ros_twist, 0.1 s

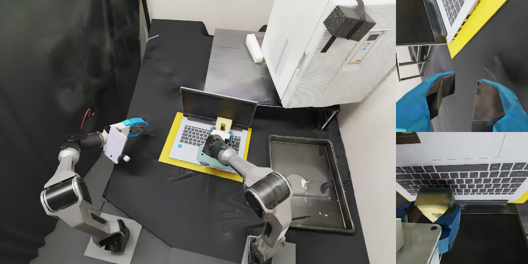R 458 -110 64, 62 -9 -78, 17 98 2, 59. L 448 240 90, 59 -60 -54, -38 38 -84, 28. Camera -111 -40 969, 53 3 -85, 8 -100 1

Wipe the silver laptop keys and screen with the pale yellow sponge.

right_twist: {linear: {x: 0.001, y: 0.000, z: 0.004}, angular: {x: 0.00, y: 0.00, z: 0.00}}
right_gripper: {position: 0.018}
left_twist: {linear: {x: 0.000, y: 0.000, z: 0.000}, angular: {x: 0.00, y: 0.00, z: 0.00}}
left_gripper: {position: 0.028}
